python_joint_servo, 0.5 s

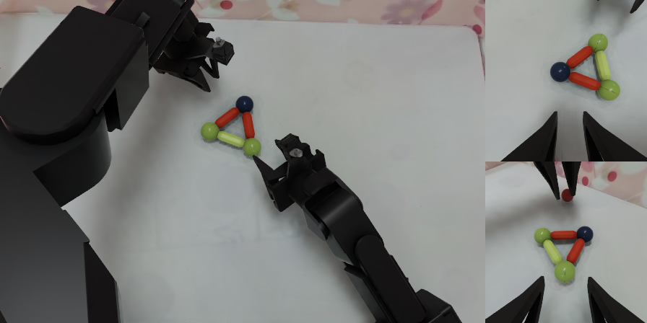R joints 1 7 28 -108 -6 2 47, 382 -12 77, 72 44 -54, 53 -85 1, 45. L joints 74 -7 -97 32 -27 -70 59, 523 81 75, -33 -47 -82, -83 56 1, 28. Camera 201 100 790, 23 -9 -97, -8 -99 7
right.servo_j([0.019, 0.122, 0.491, -1.891, -0.106, 0.027, 0.813])
right.gripper.move(0.045)
left.servo_j([1.285, -0.129, -1.688, 0.563, -0.472, -1.230, 1.027])
left.gripper.move(0.028)

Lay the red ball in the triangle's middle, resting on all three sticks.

right.servo_j([0.019, 0.123, 0.491, -1.892, -0.106, 0.026, 0.814])
right.gripper.move(0.046)
left.servo_j([1.215, -0.269, -1.314, 0.547, 0.000, -1.351, 0.291])
left.gripper.move(0.029)
